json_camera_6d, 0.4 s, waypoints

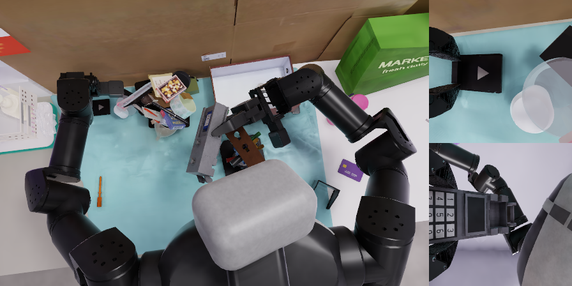R -21 -16 750, -77 46 -44, 45 -9 -89, 72. L -458 -129 1133, -25 18 95, 11 98 -16, 35. Camera 1116, 0 -16 -99
{"right": {"position": [-0.021, -0.016, 0.750], "rotation": [0.451, 0.883, 0.133, 0.447, -0.094, -0.890], "gripper": 0.072}, "left": {"position": [-0.458, -0.129, 1.133], "rotation": [0.962, -0.065, 0.266, 0.110, 0.981, -0.157], "gripper": 0.035}}

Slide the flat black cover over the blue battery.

{"right": {"position": [-0.021, -0.016, 0.750], "rotation": [0.451, 0.883, 0.132, 0.446, -0.095, -0.890], "gripper": 0.031}, "left": {"position": [-0.459, -0.129, 1.119], "rotation": [0.962, -0.063, 0.266, 0.109, 0.981, -0.160], "gripper": 0.000}}
